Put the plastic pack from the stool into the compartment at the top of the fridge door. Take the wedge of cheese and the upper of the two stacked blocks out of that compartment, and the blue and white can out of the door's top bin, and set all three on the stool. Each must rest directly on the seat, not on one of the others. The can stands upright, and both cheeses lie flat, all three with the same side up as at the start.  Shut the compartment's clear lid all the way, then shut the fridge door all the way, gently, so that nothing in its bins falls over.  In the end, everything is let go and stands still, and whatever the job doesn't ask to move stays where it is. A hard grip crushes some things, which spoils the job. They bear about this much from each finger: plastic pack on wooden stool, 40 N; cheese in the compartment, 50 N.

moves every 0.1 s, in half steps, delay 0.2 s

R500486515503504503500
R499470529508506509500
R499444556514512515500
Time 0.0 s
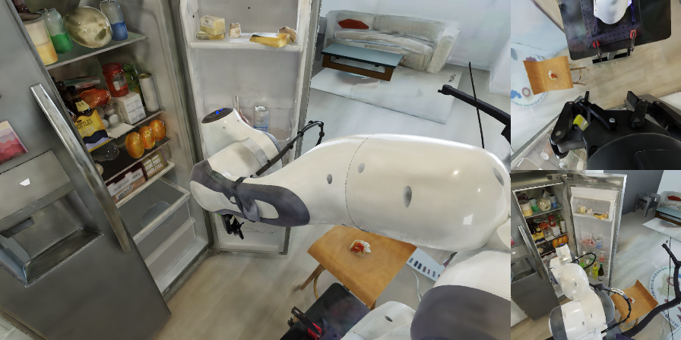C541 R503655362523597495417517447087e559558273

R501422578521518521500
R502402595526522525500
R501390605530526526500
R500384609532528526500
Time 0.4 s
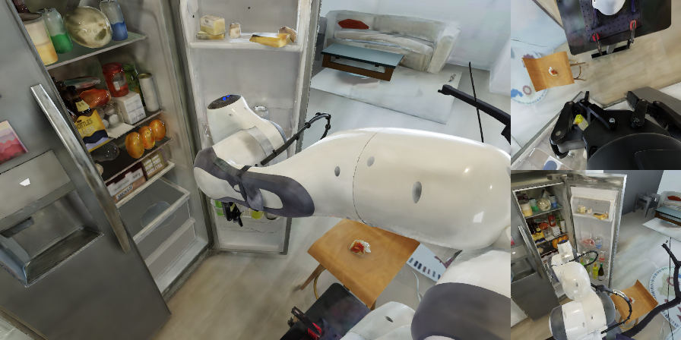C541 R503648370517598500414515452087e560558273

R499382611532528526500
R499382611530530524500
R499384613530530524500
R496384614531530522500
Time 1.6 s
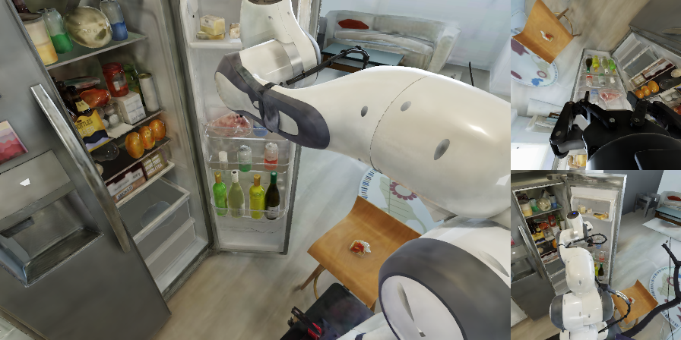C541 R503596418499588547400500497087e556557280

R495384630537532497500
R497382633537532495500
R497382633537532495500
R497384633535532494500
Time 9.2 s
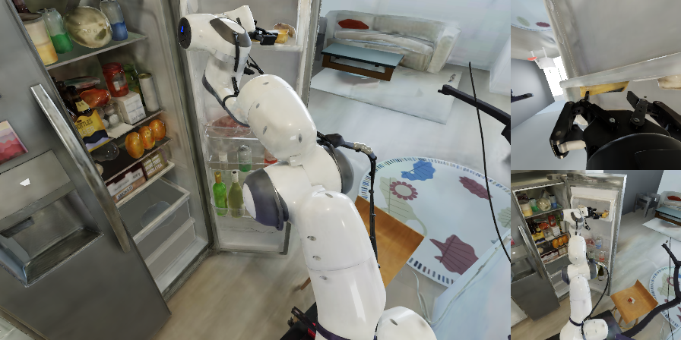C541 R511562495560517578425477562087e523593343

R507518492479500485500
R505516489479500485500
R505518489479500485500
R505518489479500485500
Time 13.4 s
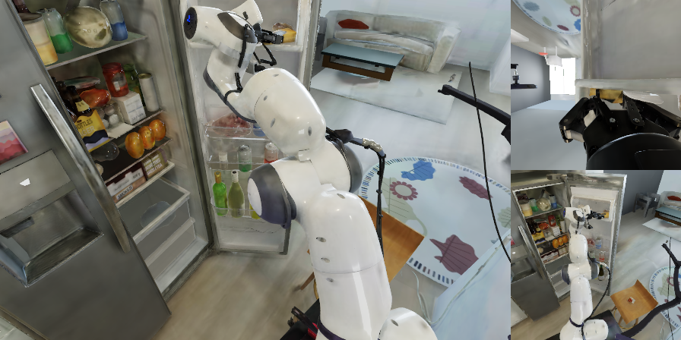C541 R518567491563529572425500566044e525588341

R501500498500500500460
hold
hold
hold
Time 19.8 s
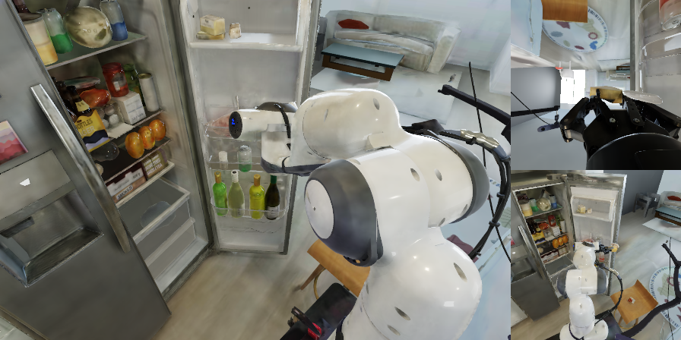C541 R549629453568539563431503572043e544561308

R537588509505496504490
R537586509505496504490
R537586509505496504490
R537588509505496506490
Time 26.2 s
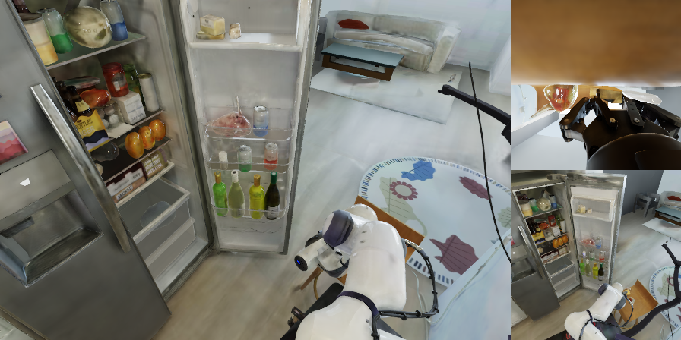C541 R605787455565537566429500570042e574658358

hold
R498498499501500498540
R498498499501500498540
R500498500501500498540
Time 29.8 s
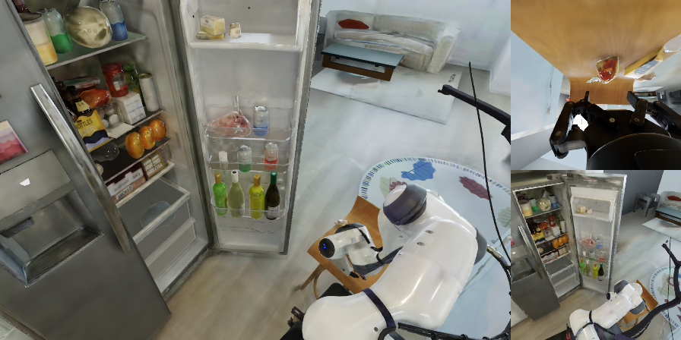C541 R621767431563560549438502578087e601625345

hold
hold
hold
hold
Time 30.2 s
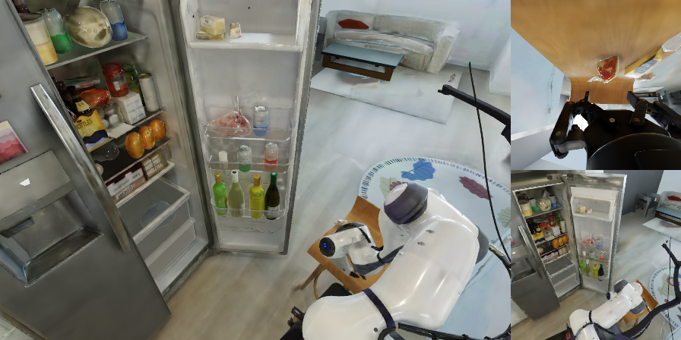C541 R621766431563561548438502578087e601624345

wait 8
R505516512502494499500
R512530521504488495500
R521550534507480492500
R526568544511476491500
R526580546511480493500
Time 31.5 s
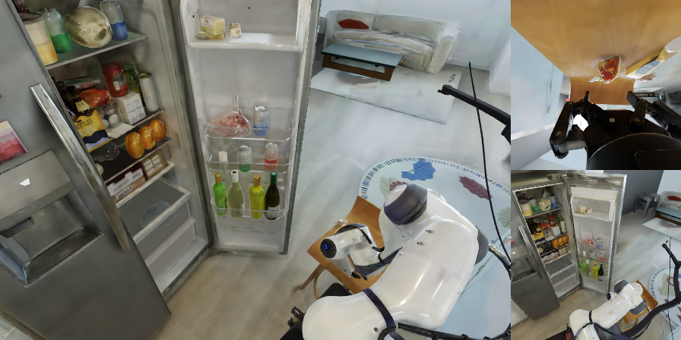C541 R623767431563560550436503577087e601626345

R521582542509486497500
R512570537508490500500
R504560535508494500500
R503548532508496502500
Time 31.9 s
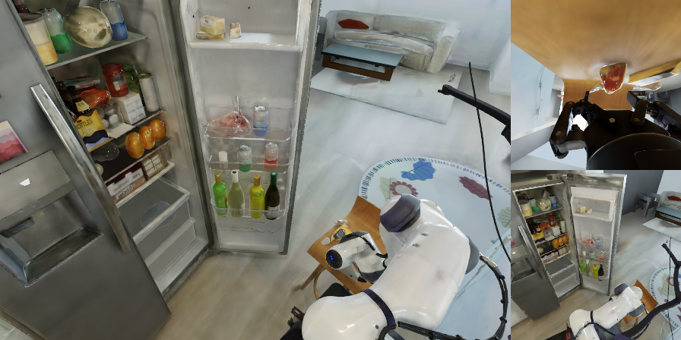C541 R627777434560556557429505571087e602635346

R502542528508496502500
R501536525506496502500e477540514
R502530521506496502500e477534514
R500526519506498502500
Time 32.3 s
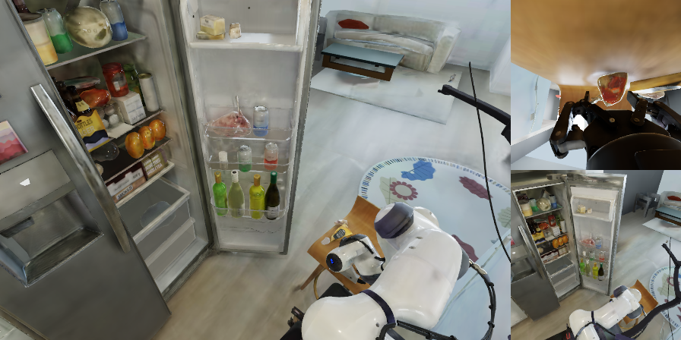C541 R628783437560556558428505570087e601643347

R499524518506498502500
R499524516506500502500
R500526513505500504500
R499522510505500504500
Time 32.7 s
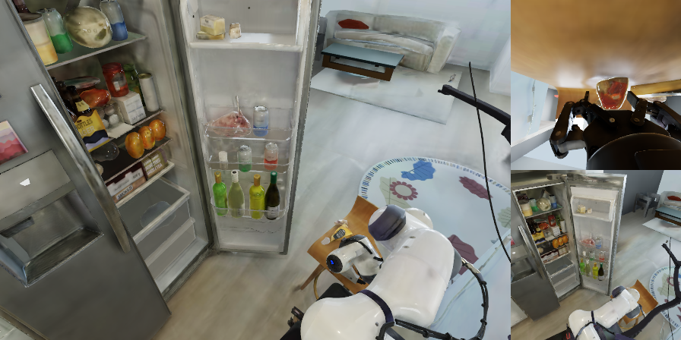C541 R629786438560555558428505569087e599646348

R500516508505500504500e485516508
R498510508e485510508
R496506507
R496506507
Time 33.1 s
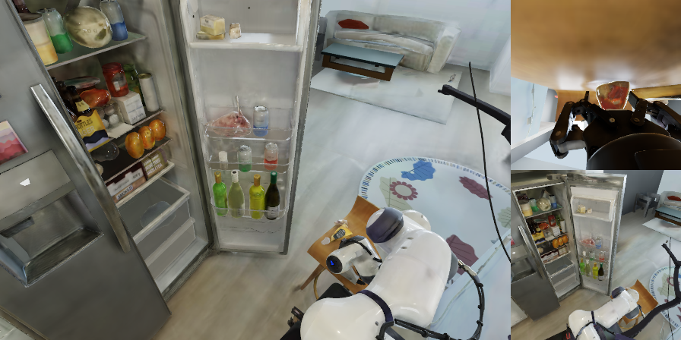C541 R629788439559555558428504569087e598649348

R496506505
R497506503
R497504503
R498502501
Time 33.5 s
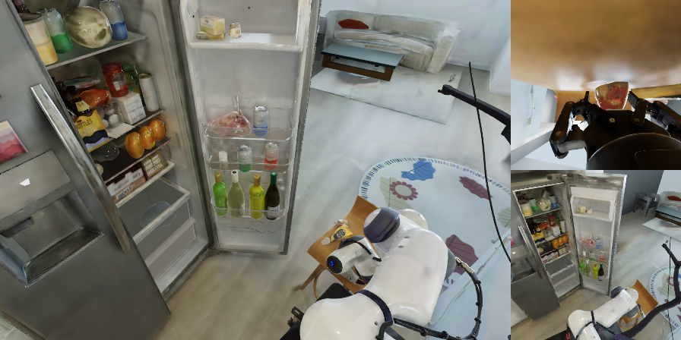C541 R629789439559555559428503569087e597649349

hold
hold
R500500500500498500460
R499500502500498500460
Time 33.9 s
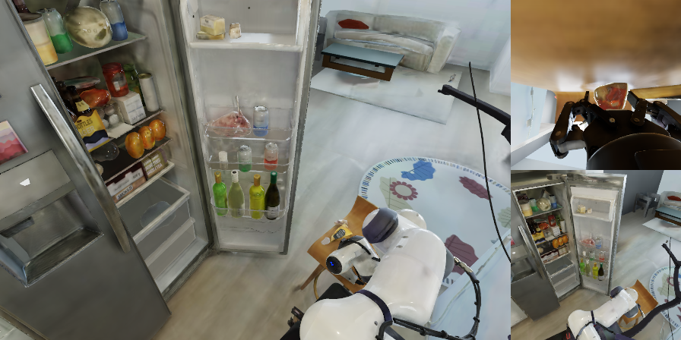C541 R629789440559555559428502569087e597650349

R500500500500498500460
R500500500500500500460
R500500500500500500460
R501500498500500500460
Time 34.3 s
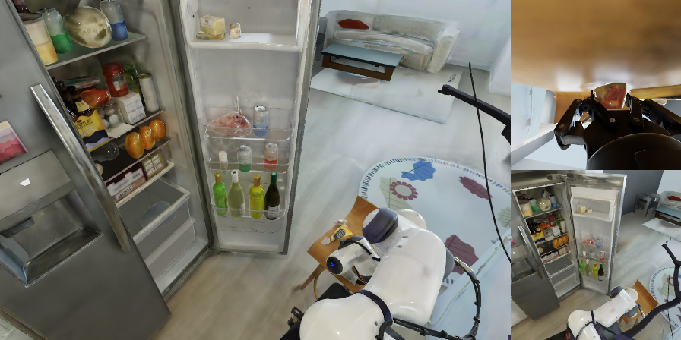C541 R629789440558555560427502569063e597650349

R501500498500500500460
R501500498500500500460
hold
hold
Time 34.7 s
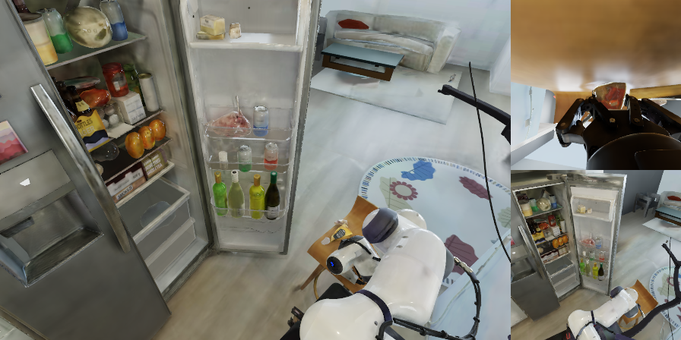C541 R629789440558555560427502569060e597649349

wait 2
R501480498
R501460498
R501434498
R501408498
R499402496
R498408493
R495432488
R494454486
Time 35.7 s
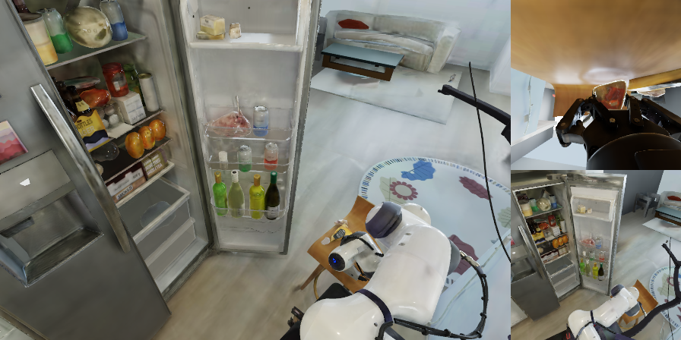C541 R630781441558554561426502568059e598643349

R494470486
R495478488
R497480491
R497480495
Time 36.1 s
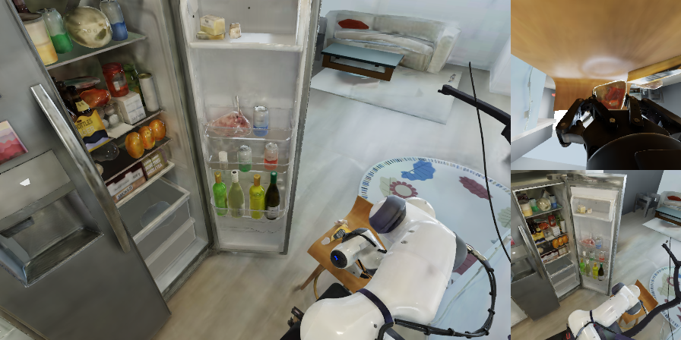C541 R629777441557554561426502567059e598637349

R501482498
R502488499
R502494499
hold
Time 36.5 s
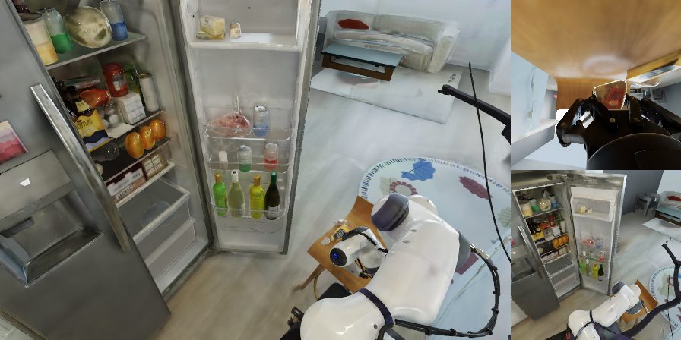C541 R629775440558555560427501569059e599635349

hold
R501504502
R501504502
R501504502
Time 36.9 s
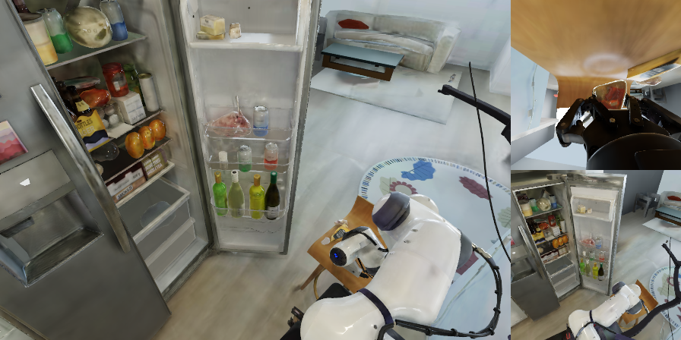C541 R629774439558555560427502569059e599634348

R501504502
R501504502
R499504502
R499504502
R499486502498498501490
R499466502498496501490
R499428502494490505490
R496396501493486508490
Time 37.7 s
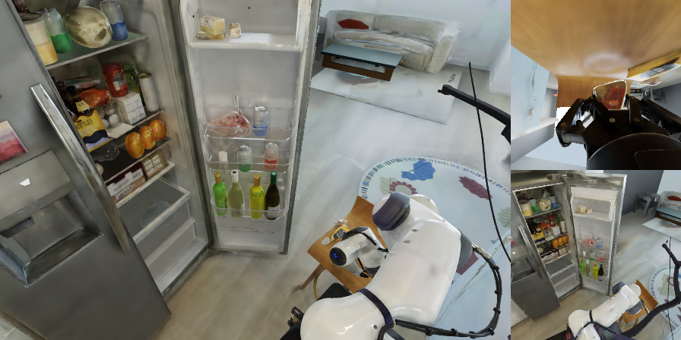C541 R629773440558555560427502569059e599633348

R486362498491484510490
R477340493488482511490e510350449
R464332489489482509490e498344445
R452332485489482509490
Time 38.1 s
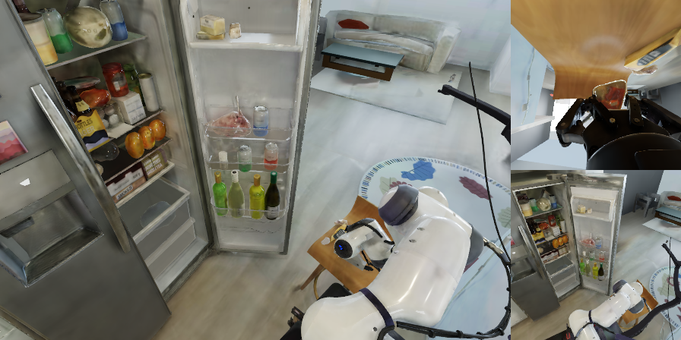C541 R629761443555557562424502565059e600624346

R442338484489486507490
R433344486492488506490
R421348490494490505490
R416350493495492503490
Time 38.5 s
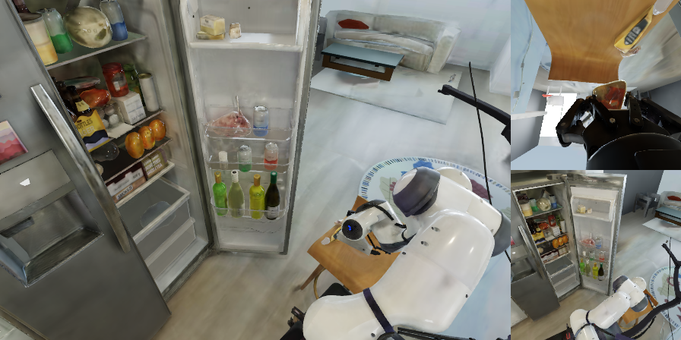C541 R624738444548561563420502560059e599605339

R412354494498494501490
R409354497498494501490
R408354499
R410354500
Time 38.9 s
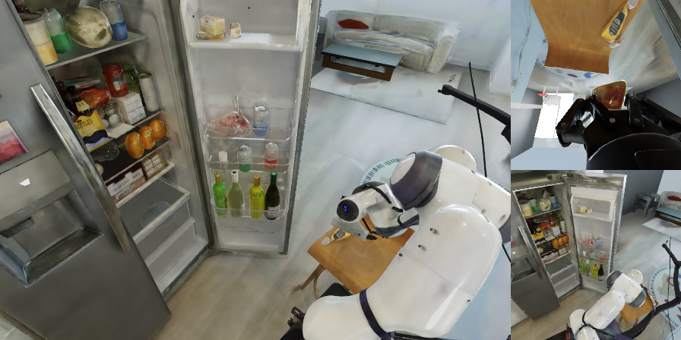C541 R612718446545563563418502557059e591590334

R412352500500494500490
R413352503502494501490
R413352503502494499490
R413352503502492499490
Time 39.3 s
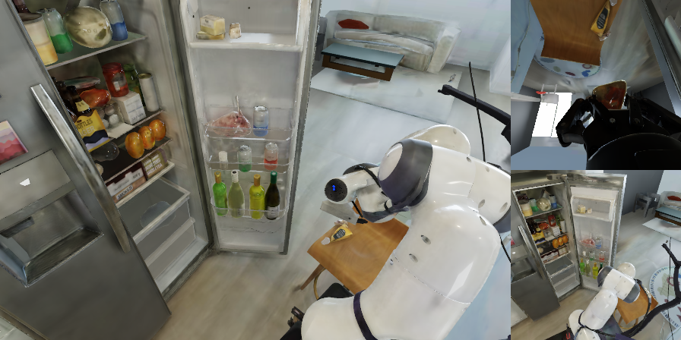C541 R599699449544563564417502556059e580578329

R411352504504490501490
R410352506504490501490
R412352506504488501490
R412352506504488499490
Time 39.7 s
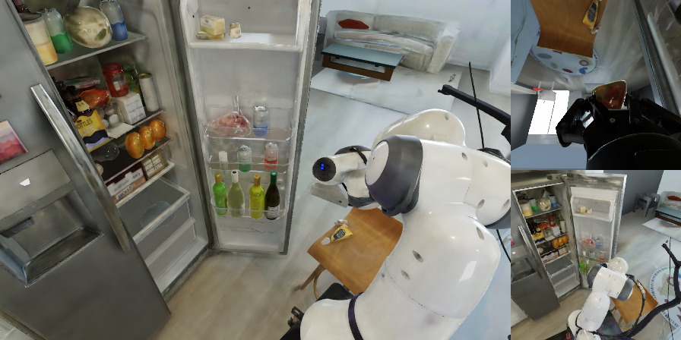C541 R586679451543563565415503553059e570569321

R412352508506486500490
R409350510506484500490
R409350510508482500490
R409348512508480500490
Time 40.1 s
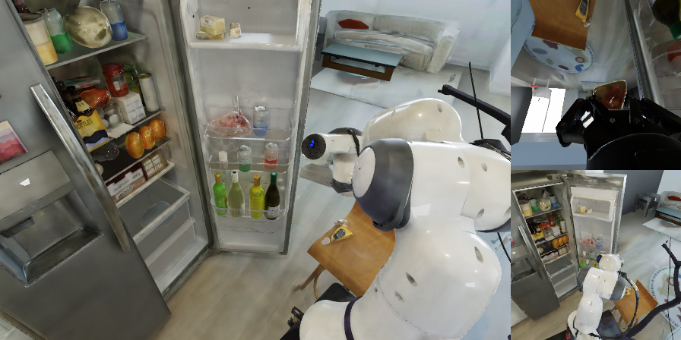C541 R574660454540562567413503549059e562564313

R410348512510478501490
R409346516511478499490
R408344520511476499490
R407342524513474500490
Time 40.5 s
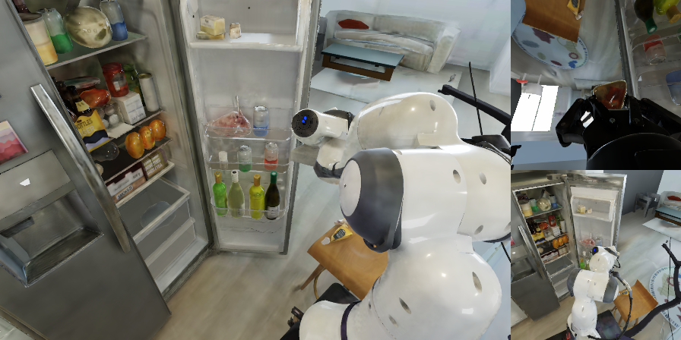C541 R561641455534562571409503541059e555560305

R406338526513472500490
R408338526515472500490
R435376522514478502490
R432374523514478502490
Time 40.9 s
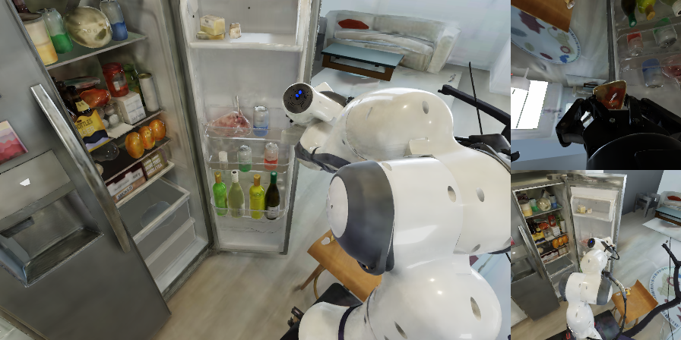C541 R548622457527560575405504531059e550559299

R428368524514474502490
R418350529514470502490
R438374525514478502490
R438368525516478503490
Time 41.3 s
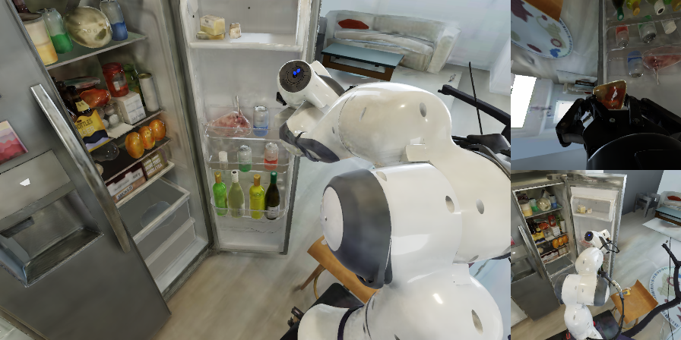C541 R537608459518559579402503520059e548558297

R436364524514478502490
R425346527514474502490
R418336529513472504490
R440372525511480504490
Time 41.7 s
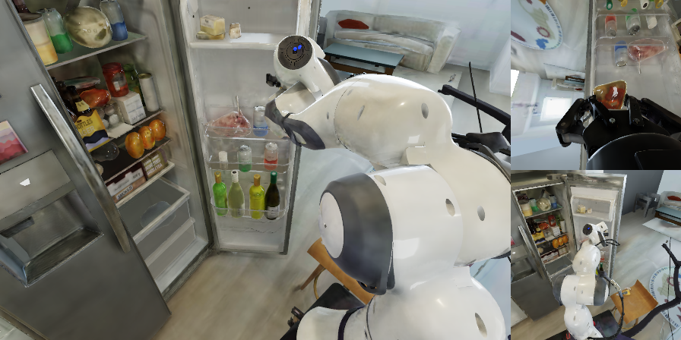C541 R527593462508556583400503508059e547558296

R441376530511480504490
R446384546511480504490
R444380560511478505490
R452394580509482505490
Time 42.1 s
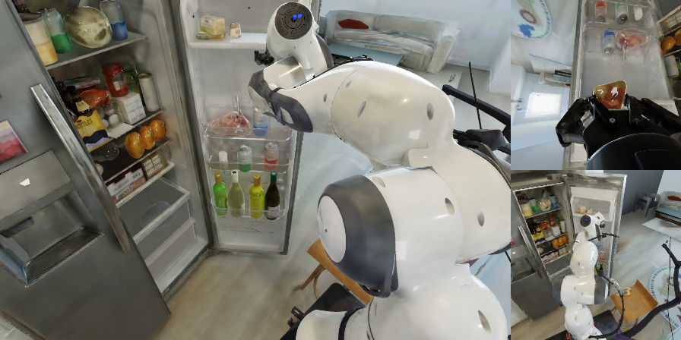C541 R516577463498553585400503496059e547558297

R462412595508486507490
R476436604506490506490
R489454610506494506490
R497462610507498504490
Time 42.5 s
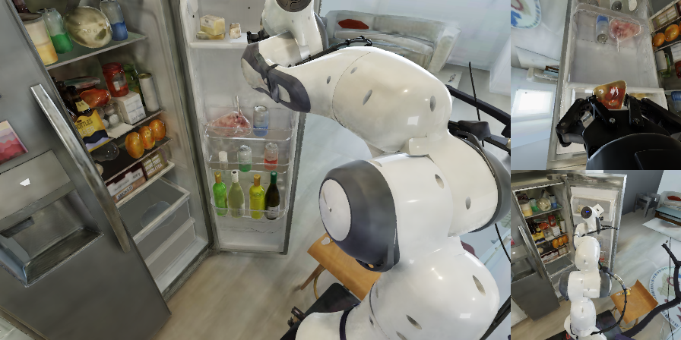C541 R510567470491552585401503488059e549561306

R501466607509500505490
R500466602509500505490e489562610
R503480606509502505490e485570610
R503490606508502502490
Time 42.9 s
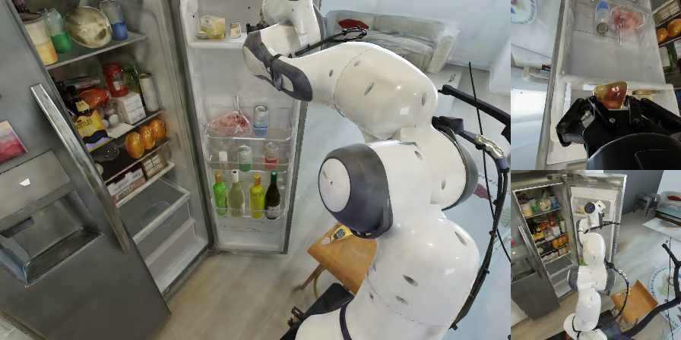C541 R509565481489552585401502486058e551566319

R499490592508502502490
R500490569
R501492557
R504494549
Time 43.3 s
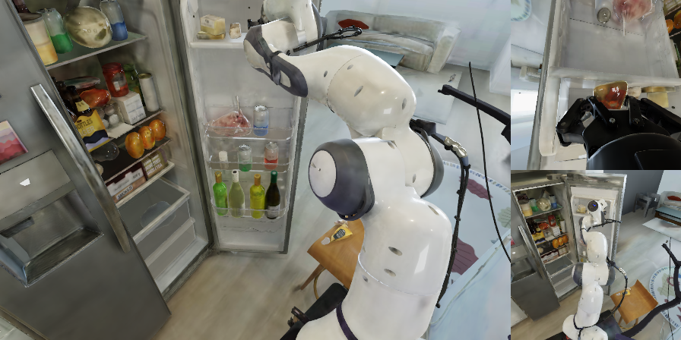C541 R509565493487551585401500485058e550573331

R505496545
R504496541
R505498537
R505500537
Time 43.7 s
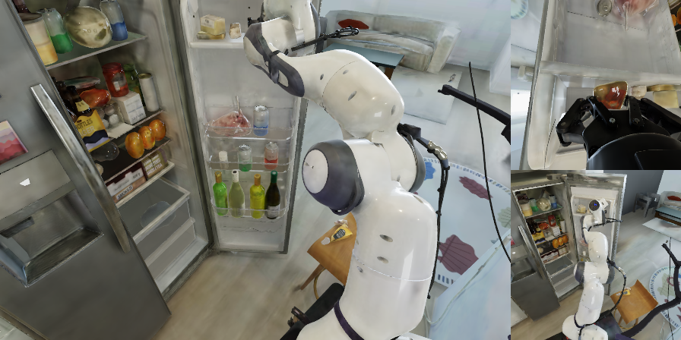C541 R509565498486550586401499485058e548579337

R506502535503504497490
R504502535503504497490
R506502529503504497490
R506502523503504497490
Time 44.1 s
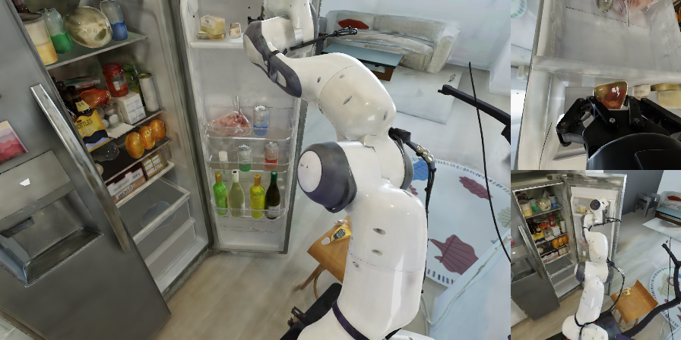C541 R508565501486550586401499484058e547583341

R505502518503506497490
R506502514503506497490
R505502512503506497490
R505502510501506496490
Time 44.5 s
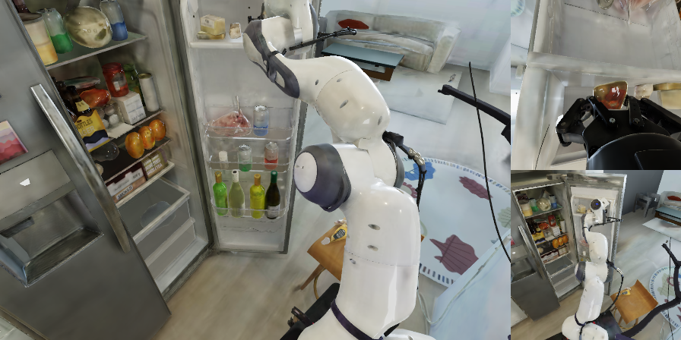C541 R508565503485550586401499484058e546586344

R506502508501506496490
R506502508
R505502506
R505502504
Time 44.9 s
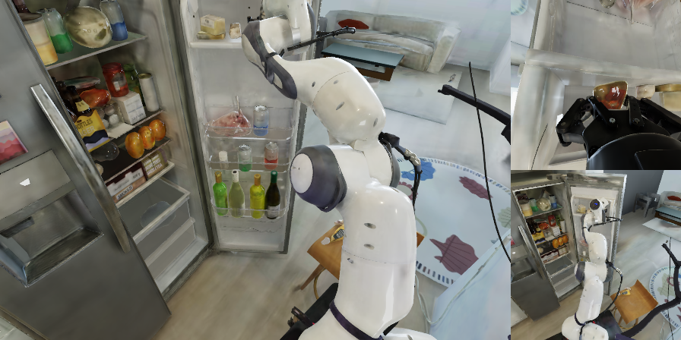C541 R508565504488549586401502485058e544587345

R504502499
R502502499
hold
hold
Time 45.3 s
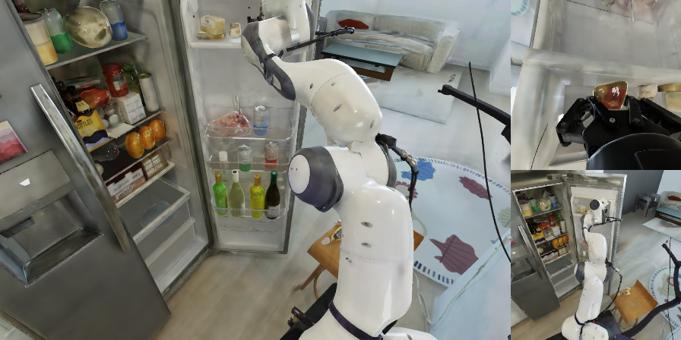C541 R509565504489549587401501486058e544588346

hold
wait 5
R502500499500500500530
R502500499500500500530
R502500499500500500530
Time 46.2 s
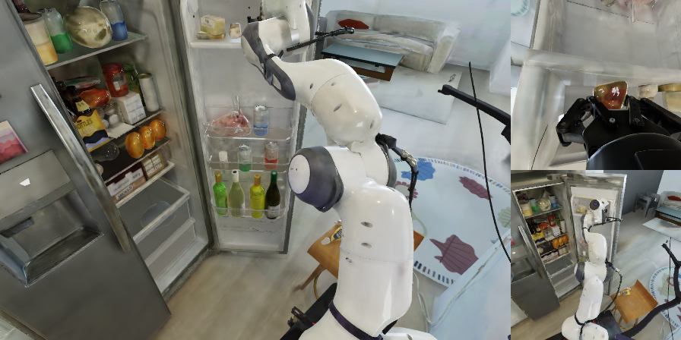C541 R509565504489549587401501486057e544588346

R499492498502498501523
R499476477504498501515
R498466458504498501506
R500456433
